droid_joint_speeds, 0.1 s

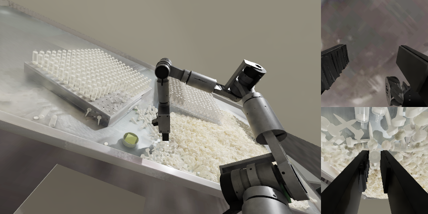R joints 64 27 -31 -83 100 111 -6, 570 -513 58, -30 -35 -89, 74 -68 2, 17. L joints 70 101 -101 -79 12 44 -17, 447 445 -427, 31 0 -95, -3 -100 -1, 72. Base. Head -46 41. Camera 322 -22 478, 50 -71 -49, -59 -69 41

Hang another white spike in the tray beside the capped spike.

[0.92, -0.62, 0.17, -0.98, 0.12, 0.31, 0.80, 0.85, 0.00, 0.00, 0.00, 0.00, 0.00, 0.00, 0.00, 0.00, 0.000, 0.000, 0.00, 0.00, 0.00]
